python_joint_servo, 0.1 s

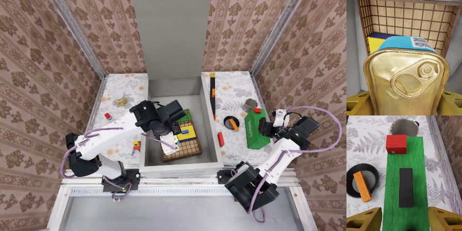R joints -53 53 47 -48 -30 -35, 214 -441 177, 70 -8 -71, -12 -99 -1, 44. L joints -66 87 93 -81 -3 101, 152 35 229, 16 -21 -96, -27 93 -25, 54. Camera -108 3 845, 50 3 -87, 0 -100 -3
right.servo_j([-0.926, 0.930, 0.812, -0.835, -0.532, -0.604])
right.gripper.move(0.044)
left.servo_j([-1.151, 1.513, 1.627, -1.407, -0.054, 1.758])
left.gripper.move(0.054)

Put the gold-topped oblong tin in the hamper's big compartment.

left.servo_j([-1.146, 1.578, 1.563, -1.402, -0.011, 1.798])
left.gripper.move(0.014)
